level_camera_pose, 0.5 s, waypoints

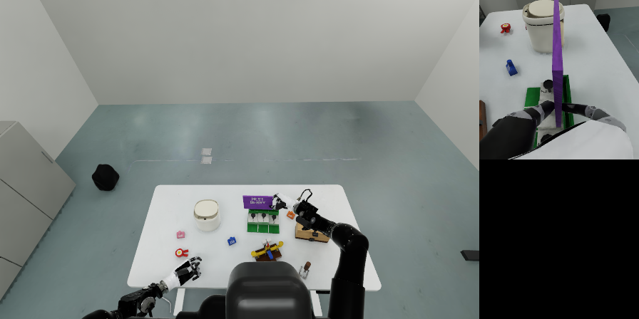R 125 1025 635, -84 53 8, 11 3 99, 6, tips -24 140 198, -32 166 213, -39 127 163, -60 130 156, -81 134 150. L -206 1025 356, 78 -54 31, 16 66 74, 18, tips 29 117 189, 30 173 199, 37 127 148, 58 132 141, 79 136 135. Camera 1126, -2 73 68, 100 3 0
R531756409416553508511503599006t500500500i500500500m500500500r500500500l500500500 L449756339578446531516566574018t500500500i500500500m500500500r500500500l500500500

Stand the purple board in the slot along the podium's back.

R539759411419559508510500599000 L449756339578446531516566574023i500499500
